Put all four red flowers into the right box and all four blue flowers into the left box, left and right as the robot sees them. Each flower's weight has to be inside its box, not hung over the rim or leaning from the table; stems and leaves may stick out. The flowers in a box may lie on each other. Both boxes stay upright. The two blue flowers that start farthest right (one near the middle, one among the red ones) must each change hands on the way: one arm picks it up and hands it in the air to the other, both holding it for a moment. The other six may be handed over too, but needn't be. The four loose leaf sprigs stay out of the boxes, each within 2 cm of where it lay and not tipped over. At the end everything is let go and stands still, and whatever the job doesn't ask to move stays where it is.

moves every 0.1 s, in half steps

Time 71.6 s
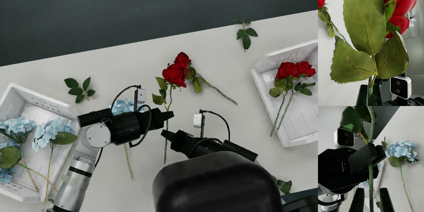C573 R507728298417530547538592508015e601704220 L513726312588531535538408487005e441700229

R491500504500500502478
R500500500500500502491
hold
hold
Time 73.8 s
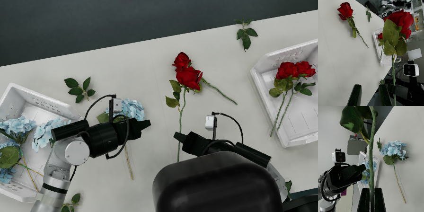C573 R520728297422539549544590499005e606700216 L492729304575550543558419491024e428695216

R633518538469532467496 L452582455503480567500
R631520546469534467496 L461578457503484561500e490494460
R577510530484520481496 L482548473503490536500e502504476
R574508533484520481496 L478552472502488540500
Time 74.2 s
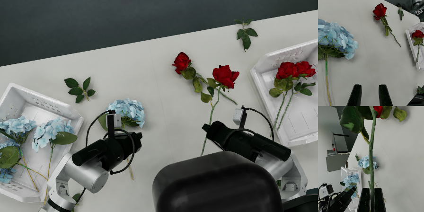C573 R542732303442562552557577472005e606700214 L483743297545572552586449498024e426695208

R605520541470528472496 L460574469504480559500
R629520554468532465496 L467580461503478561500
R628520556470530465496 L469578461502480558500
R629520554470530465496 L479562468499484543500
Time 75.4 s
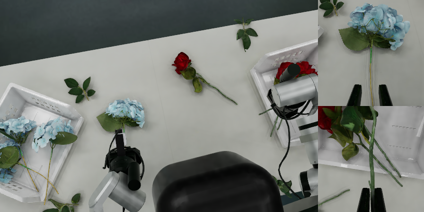C573 R611758329517598510546501411005e613693260 L473762289491581558599500515024e444705200

R525584508
R508570502
R500556498
R496528499498500501518
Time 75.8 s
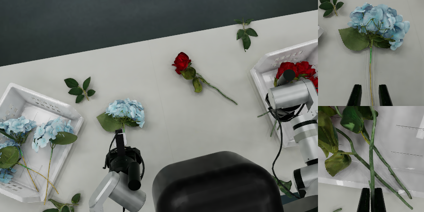C573 R614770330518598509546500411007e609694262 L473762289491581558599500515024e444705200

R497510497498500501518
R496500501500500500513
hold
hold
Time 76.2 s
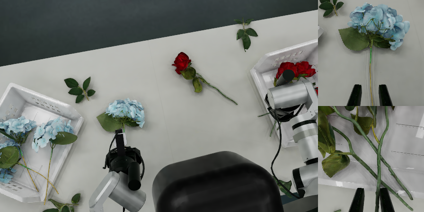C573 R614771330518598509545500411021e609694263 L473762289491581558599500515024e444705200

hold
hold
hold
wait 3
R497468497
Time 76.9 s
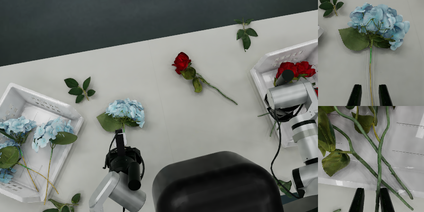C573 R613770329518598509545500411021e609694262 L473762289491581558599500515024e444705200

R493438496
R484408504503484497500
R471396507505470495500
R453438521508446494500
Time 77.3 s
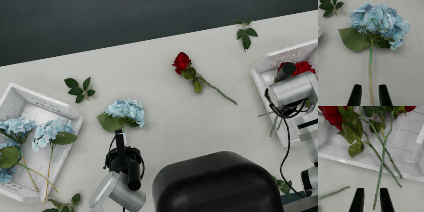C573 R607753331518597514560501420021e614692261 L473762289491581558599500515024e444705200

R443486529509428490500
R433512526509422490500
R432512530509422488500
R434516531509422488500
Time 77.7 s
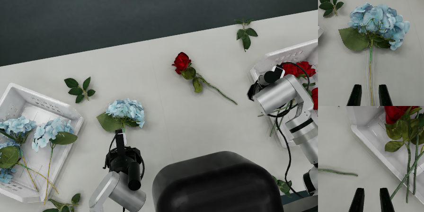C573 R593754337513595529593498465021e614690262 L473762289491581558599500515024e444705200

R432514532509422490500
R434516531509422490500
R434516531509422490500
R436516531509424488495
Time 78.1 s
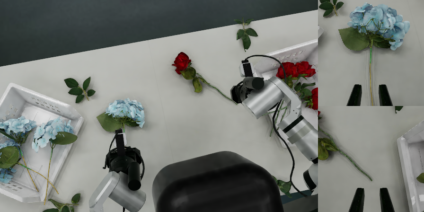C573 R579757344499592540597491522020e613689266 L473762289491581558599500515024e444705200

R436514531509424488495
R436514531509426490500
R440514532509428490500
R454510525508444492500
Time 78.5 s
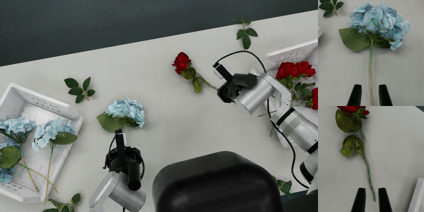C573 R565760349484590541571482568017e610686273 L473762289491581558599500515024e444705200

R466506520505460495500
R485504511503480497500
R499500506
hold
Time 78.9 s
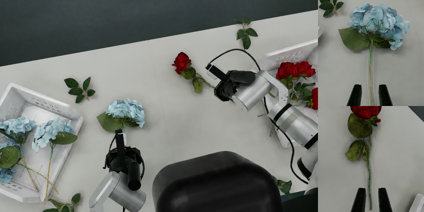C573 R562761351480589540561479576017e608686276 L473762289491581558599500515024e444705200

hold
hold
R497524505500498500500 L498522510
R493546511500494500500 L496542522
R486566515498492501500 L493560533
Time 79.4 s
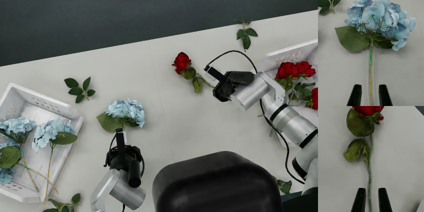C573 R561767353479589540558479578017e604687277 L472768292491581558599500514024e445705202

R485572519500492502500 L492568539
R486558515 L491560535
R489542512498498500500 L493548529
R491528512 L494538525500500500493
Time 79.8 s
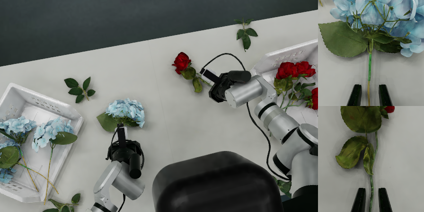C573 R559778355477589538556479581017e593690280 L471780298491581558599500514023e449707209

R491524512 L495534521500500500493
R491524512 L497518514500500498479
R491524512 L499506506500500500482
R492512508500502500483 L498500501502500500494
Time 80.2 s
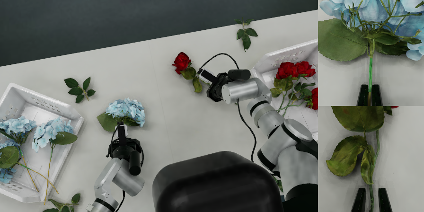C573 R558783357477590538555479581011e584690283 L471783300492581558599500514003e450707212

R495502503500502500483
R500500502502500500495
R500500502500500500495
R500500500500500500495
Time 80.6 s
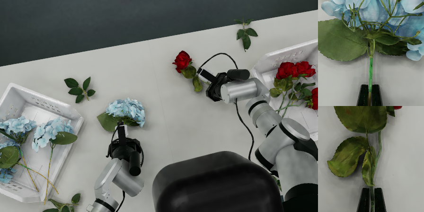C573 R557783358478589539556479580005e583690283 L471783300492581558599500514003e450707212

hold
hold
R504502499
hold
hold
